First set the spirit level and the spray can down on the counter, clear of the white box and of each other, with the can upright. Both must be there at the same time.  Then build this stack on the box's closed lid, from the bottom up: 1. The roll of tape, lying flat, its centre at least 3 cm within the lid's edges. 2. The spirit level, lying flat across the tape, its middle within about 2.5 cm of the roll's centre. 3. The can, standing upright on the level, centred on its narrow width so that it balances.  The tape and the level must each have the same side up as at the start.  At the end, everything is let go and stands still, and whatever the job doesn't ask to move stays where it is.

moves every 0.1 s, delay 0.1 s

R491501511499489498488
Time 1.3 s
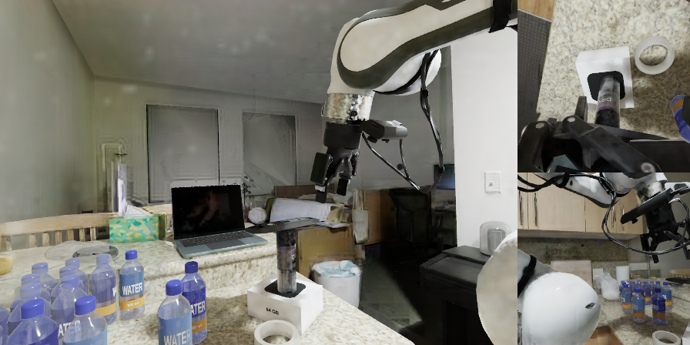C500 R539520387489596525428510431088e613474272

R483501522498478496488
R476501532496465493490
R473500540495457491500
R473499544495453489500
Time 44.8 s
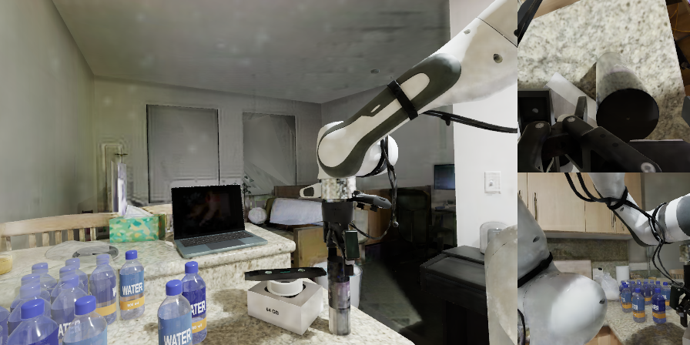C500 R547564400501600499508498400088e604457303

R498505509
R498505509
R498505509
R498505509
R498505509
R499505508
R499504505
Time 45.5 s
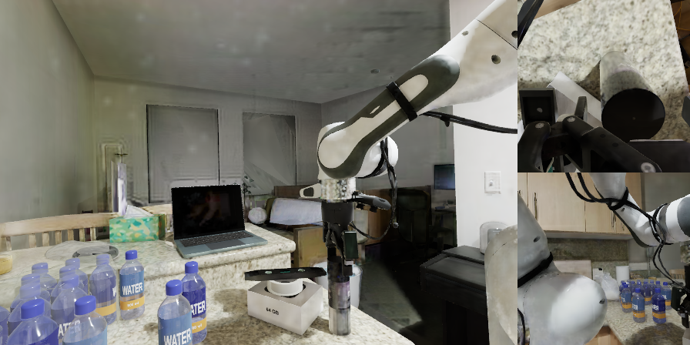C500 R547564401500600500507500400088e603457304

R499502503
R499501501
hold
hold
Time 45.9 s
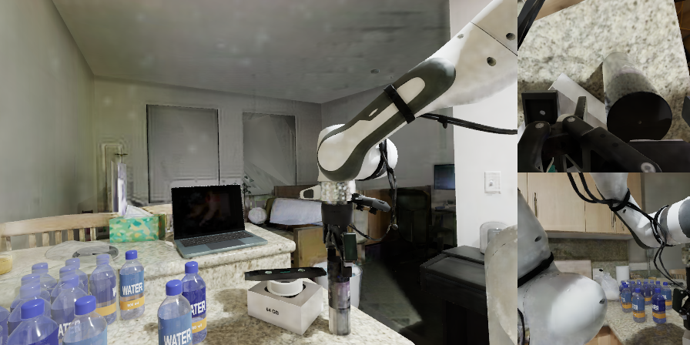C500 R547565402500600500507500400088e602457305

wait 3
R499500501500500501460
R499500501500500500460
R499500500500500500460
R499500500500500500464
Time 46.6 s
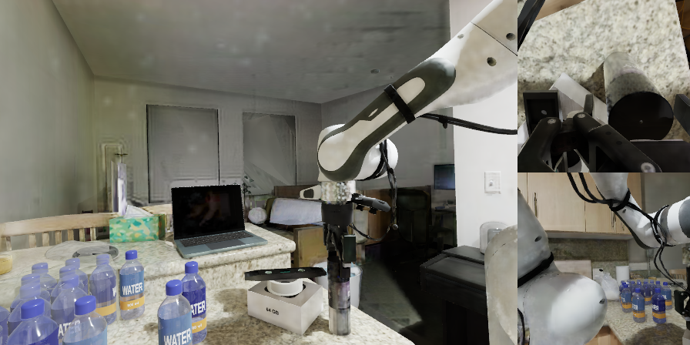C500 R547565402500600500507500400071e602457305

R499500500500500500474
R499500500500500500483
R499486500500499500489
R499472500500499500489
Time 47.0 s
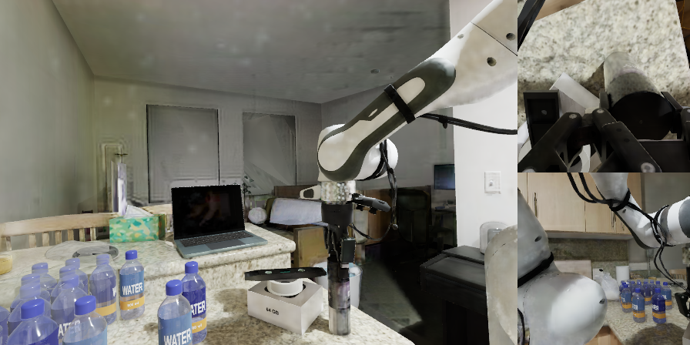C500 R547565402500600500507500400051e603457304

R496445502500499500489
R494421502
R485405507
R476399510
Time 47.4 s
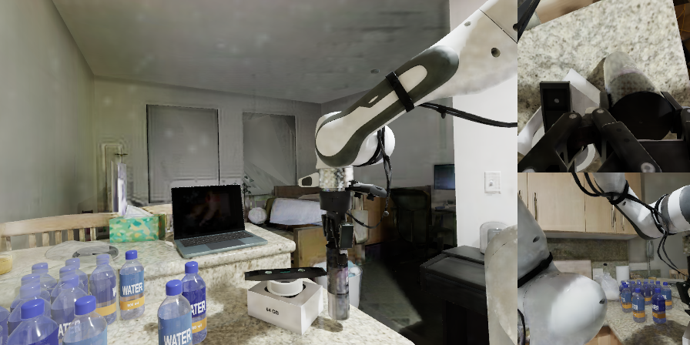C500 R547554405501600502508502400051e603457303

R458414520497500502490
R443431529496500501490
R431460539495501500490
R425483546494501498490
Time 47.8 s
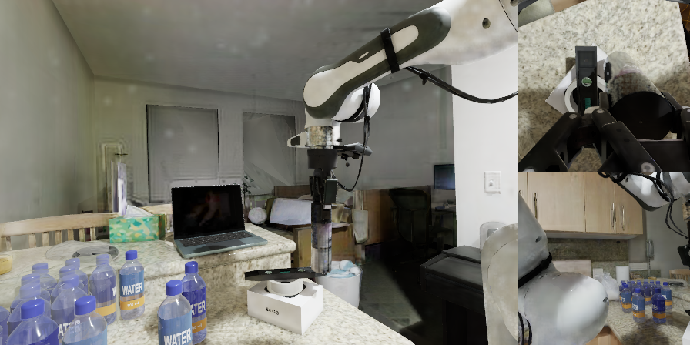C500 R537530412498600505509505401051e601457306

R435505540494501497490
R448518534495501497490
R466520523496501499490
R479515514497501501490
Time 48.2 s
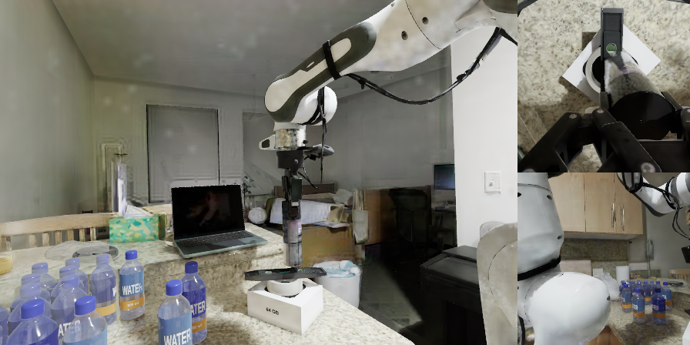C500 R521532422501600502508502400051e585453319

R488506506498500502490
R491499501498500504490
R492500498498499504490
R491501497498499504490
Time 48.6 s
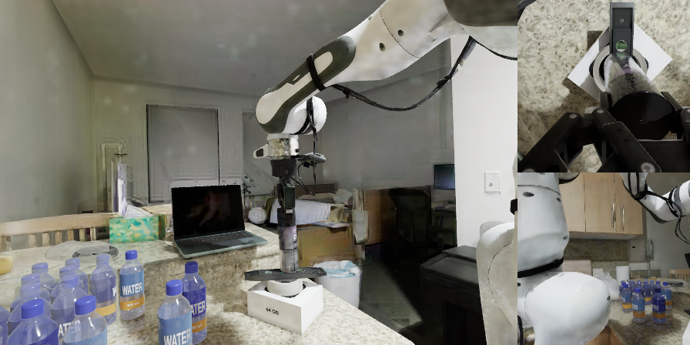C500 R519536425503600502507502400051e579452322

R491501497498499504490
R491501497498499503490
R491501496498499503490
R491501496498499503490
R491501496498499503490
R491501496498499503490
R491501496498499503490
R491501497498499503490
R493501497498499502490
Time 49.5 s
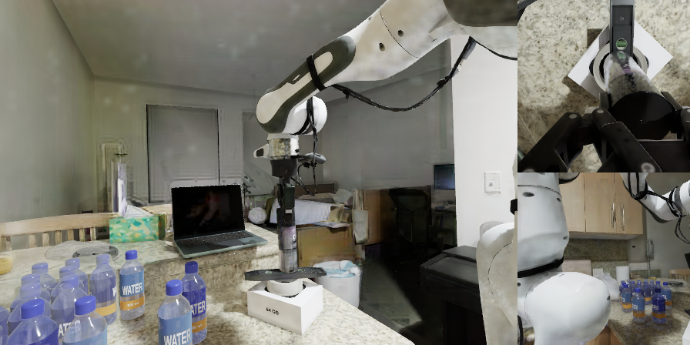C500 R518536425502600502507501400051e579452322

R496501498
R497501498
R498501498
R498501498
R498501498
R498501498
R498501498
R498501499
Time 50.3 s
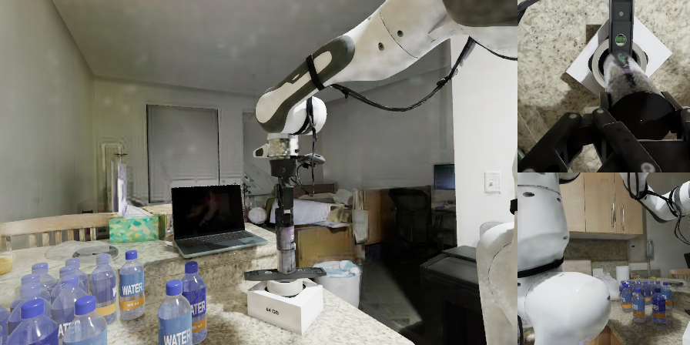C500 R517536425500600501507501400051e579452323

hold
hold
hold
R499501499499500500537
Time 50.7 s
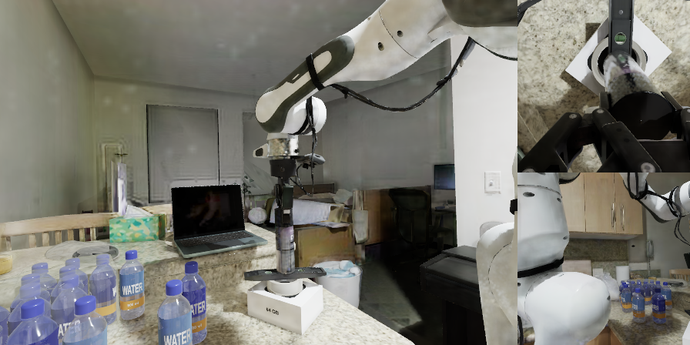C500 R517537425500600501508501400051e579452323

R500501499499500500537
R500501499499500500537
R502499500500500499527
R503496501501500500518
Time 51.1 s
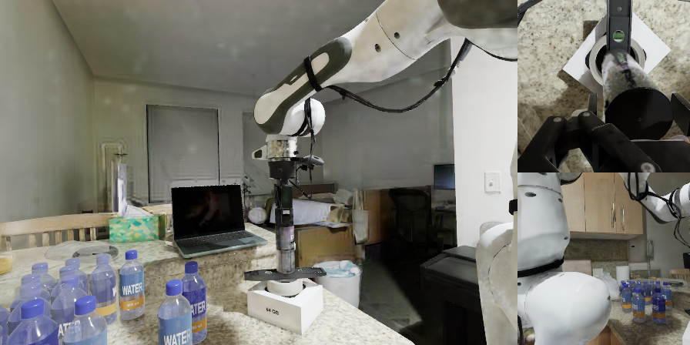C500 R516538424500600499508499400074e578452323

R503494501501500500509
R504484502
R504475502
R504459501
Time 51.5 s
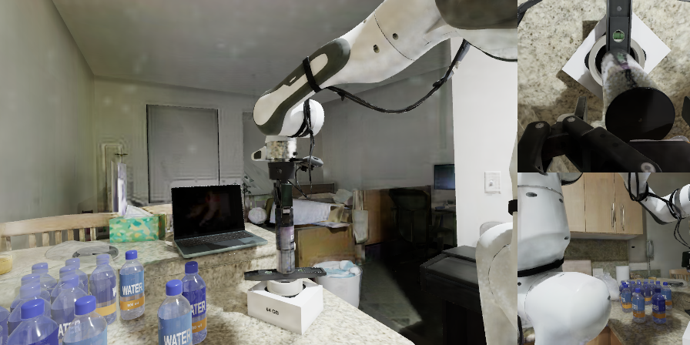C500 R516538424500600499508499400088e578452323

R505446499
R505438497
R506436496
R506452496
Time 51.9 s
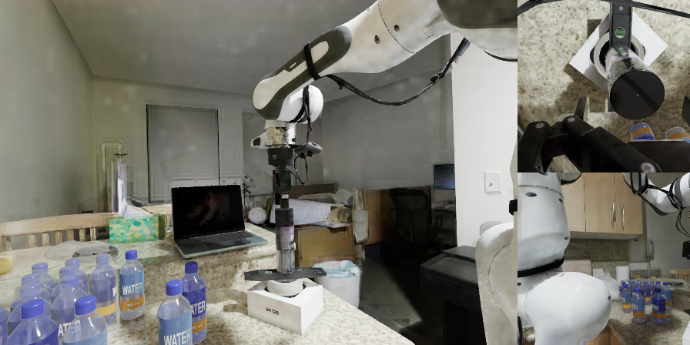C500 R515527426499600500508500400088e578452323

R506468495
R507482495
R507489495
R507491495
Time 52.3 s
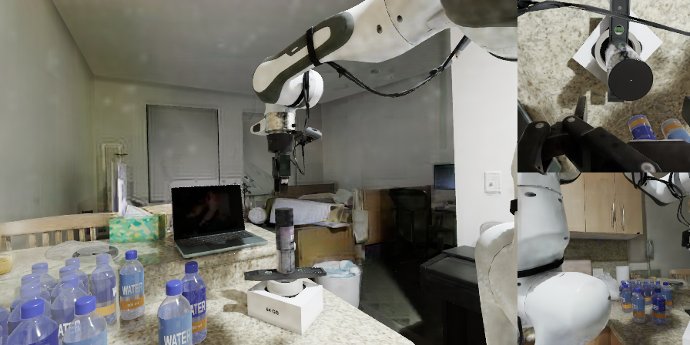C500 R515519426499600500508501400088e578452323

R507491496
R507491496
R507491496
R507491496
R507491496
R506491497
R505492498
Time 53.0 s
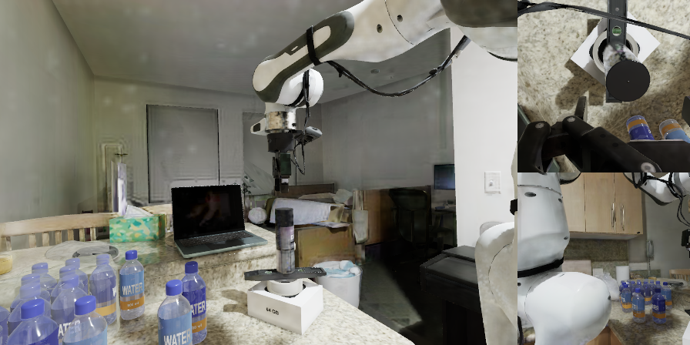C500 R515518425499600499508500400088e578452323

R505495499
R505497499
R505498499
R505498499
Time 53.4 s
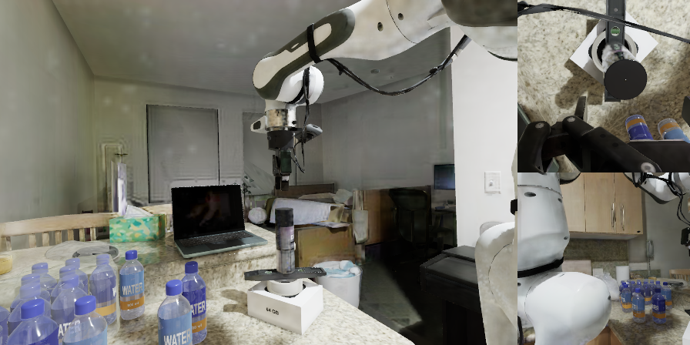C500 R516517425499600499508499400088e578452323

R505498500
R505498500
R504498500
R504499500
R504499500
R504499500
R504499500
R504499500
R504499500
R503500500
R502500500
R502501500
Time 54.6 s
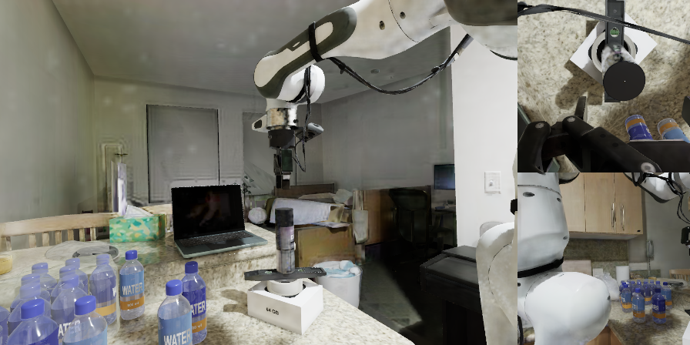C500 R516516424499600499508499400088e579452322

R502501500
R502502500
R502502500
R502502500
R502502500
R502502500
R501502500
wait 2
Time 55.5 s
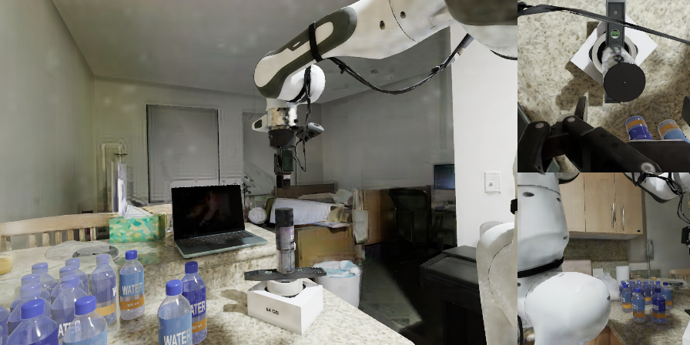C500 R517516425500600500508500400088e579452322

hold
hold
hold
hold
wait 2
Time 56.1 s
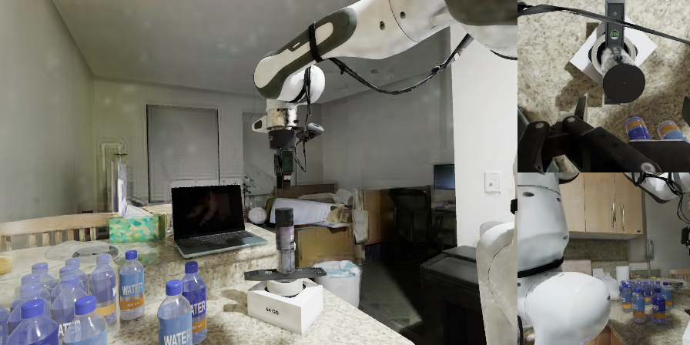C500 R517517424500600500508500400088e579452322

hold
hold
hold
hold
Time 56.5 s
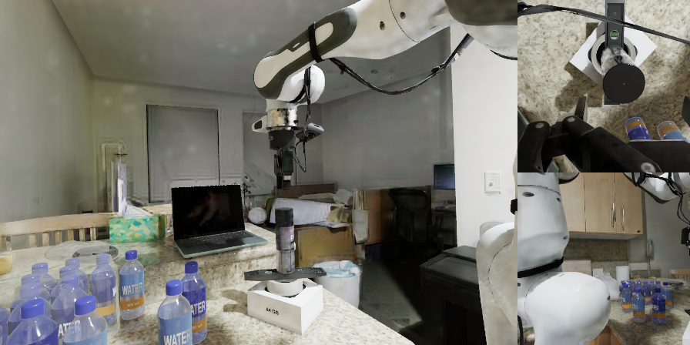C500 R517517424500600500508500400088e579452322

hold
hold
hold
hold
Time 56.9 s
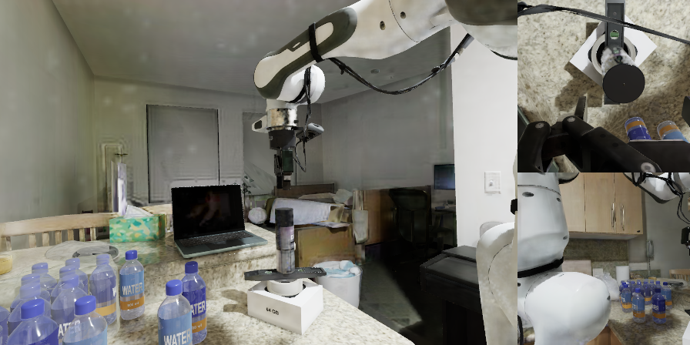C500 R517517424500600500508500400088e579452322

done
